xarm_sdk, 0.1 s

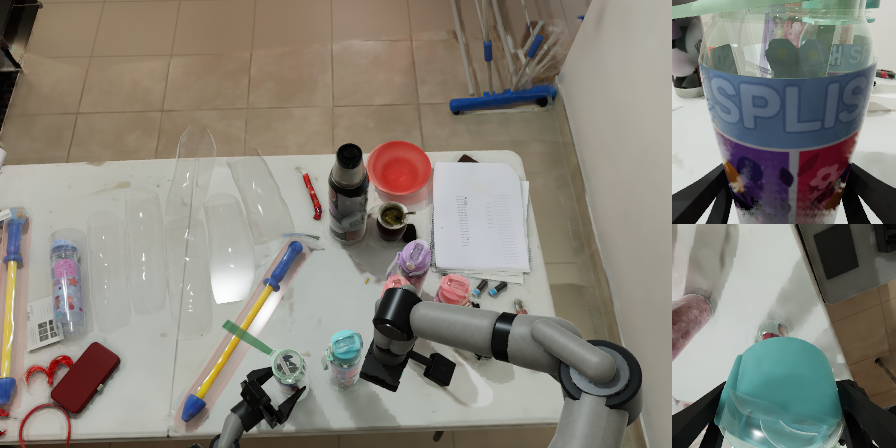R 323 -50 278, -1 0 -100, -92 40 1, 65. L 345 137 102, 66 -75 -7, -75 -66 0, 65. Camera 20 31 1354, 48 1 -88, 0 -100 -1
right.set_servo_cartesian([323.1, -49.6, 277.6, 179.4, 0.0, -113.5])
right.set_gripper_position(618)
left.set_servo_cartesian([344.6, 137.3, 101.7, -178.5, -85.9, -50.2])
left.set_gripper_position(610)

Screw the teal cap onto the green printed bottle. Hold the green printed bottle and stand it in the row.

right.set_servo_cartesian([324.3, -28.7, 278.6, 179.4, 0.3, -113.9])
right.set_gripper_position(281)
left.set_servo_cartesian([333.8, 105.5, 101.8, -180.9, -85.9, -48.4])
left.set_gripper_position(280)
